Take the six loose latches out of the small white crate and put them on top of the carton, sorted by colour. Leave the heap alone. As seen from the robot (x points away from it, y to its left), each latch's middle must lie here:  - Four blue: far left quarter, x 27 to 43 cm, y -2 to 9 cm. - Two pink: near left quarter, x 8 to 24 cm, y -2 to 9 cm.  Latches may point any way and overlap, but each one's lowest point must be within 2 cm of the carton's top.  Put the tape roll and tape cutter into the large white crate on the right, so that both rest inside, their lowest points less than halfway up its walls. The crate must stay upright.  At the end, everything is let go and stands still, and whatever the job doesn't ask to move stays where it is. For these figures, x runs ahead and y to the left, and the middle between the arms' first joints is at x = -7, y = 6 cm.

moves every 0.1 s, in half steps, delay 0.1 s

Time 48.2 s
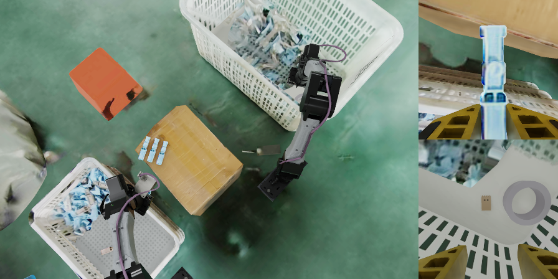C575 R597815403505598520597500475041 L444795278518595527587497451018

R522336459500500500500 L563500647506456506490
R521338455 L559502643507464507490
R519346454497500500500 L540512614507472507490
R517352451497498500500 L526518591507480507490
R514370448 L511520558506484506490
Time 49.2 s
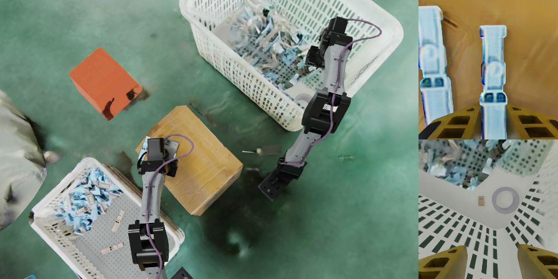C575 R603772401507597525597500476041 L462805308512596526595496470018

R504462460 L494492525510496507490
R504462466 L494492522510496507490
R505462468 L494490522508496506490
R505462470 L494490522508496506490
R503466475 L494492520508498506490
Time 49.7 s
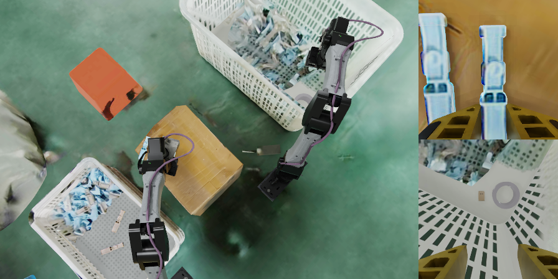C575 R603770399505597523597500476041 L462805310511595528596498471018

R500480483 L495490515507498504490
R500496492 L496492510
R500506497 L498494504
R500508500 L500496503
R501506501
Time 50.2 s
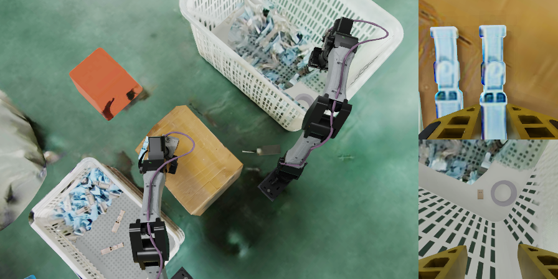C575 R603766396506597524597500476041 L461805312508595531596501472018

R500506503
R500506503
R500506503
R500506503
R500506503
R500506503
R501506501
R500506503
R501506501
R501506501
R501504501
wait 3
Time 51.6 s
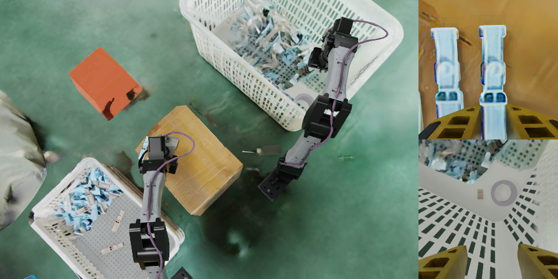C575 R603766396506597524597500476041 L461805312508595531596501472018

hold
hold
L500498500501500499514
L500498500501500499512
L500498500500500500510
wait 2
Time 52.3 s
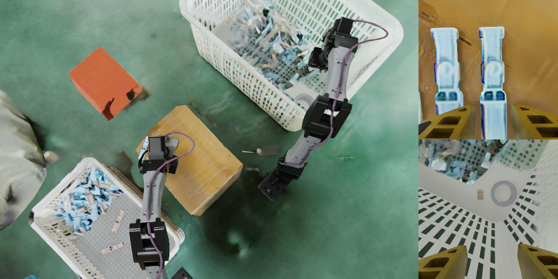C575 R604766396506597524597500475041 L461805312508595531596501472029

hold
L496476493
L492454486
L463436455
L435420429503502500500
L401434396503508500507
L377464374499514501507
